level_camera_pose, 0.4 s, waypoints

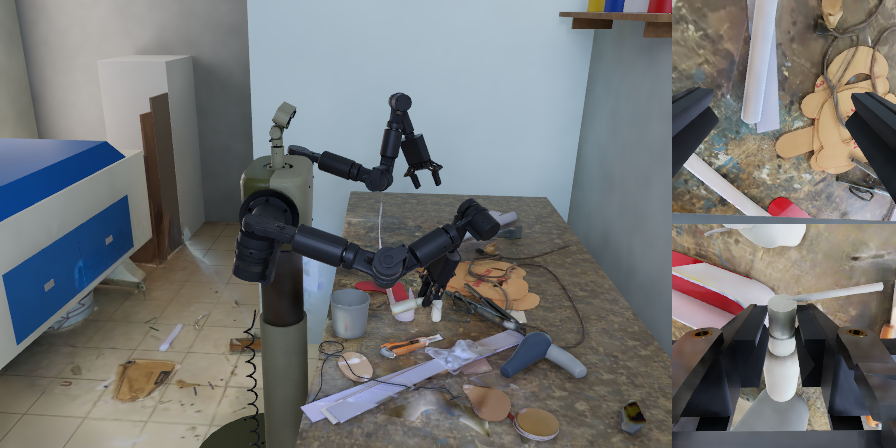R 258 790 1539, -23 92 33, 26 39 -89, 17. L 345 624 2113, 38 92 -2, 72 -31 -62, 78. Base. Camera 887, 0 34 94, 100 0 0
R565697635477592533526539411017 L586656778538592498572469438078 B500500500

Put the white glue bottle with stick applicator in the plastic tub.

R563686635487584553569546444004
